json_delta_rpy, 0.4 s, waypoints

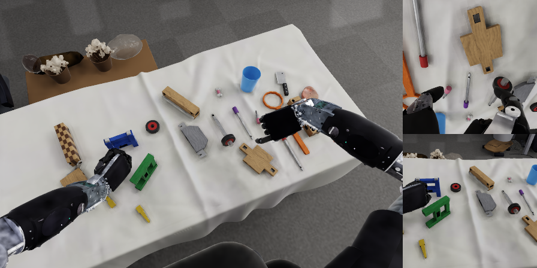R 356 -326 90, 31 17 -94, -13 98 14, 73, tips 29 -7 146, 18 86 142, 2 26 75, -14 30 76, -32 34 79. L 491 117 47, 87 -4 -50, -3 -100 1, 25, tips -16 24 140, -5 73 136, 6 33 70, 22 35 69, 39 39 69. Camera 125 -7 764, 41 -18 -89, -39 -92 1

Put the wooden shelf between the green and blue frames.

{"right": {"position": {"x": -16.3, "y": 42.4, "z": -43.7}, "rotation": {"roll": -8.0, "pitch": 7.6, "yaw": 16.2}, "grip": 0.88, "thumb": {"thumb_x": 0.2, "thumb_y": -4.0, "thumb_z": -0.4}, "index": {"index_x": 0.3, "index_y": 2.5, "index_z": -0.5}}, "left": {"position": {"x": -0.1, "y": 0.0, "z": 0.0}, "rotation": {"roll": 0.0, "pitch": 0.0, "yaw": 0.1}, "grip": 0.30, "thumb": {"thumb_x": 0.0, "thumb_y": 0.8, "thumb_z": -0.2}, "index": {"index_x": 0.0, "index_y": -0.8, "index_z": -0.2}}}
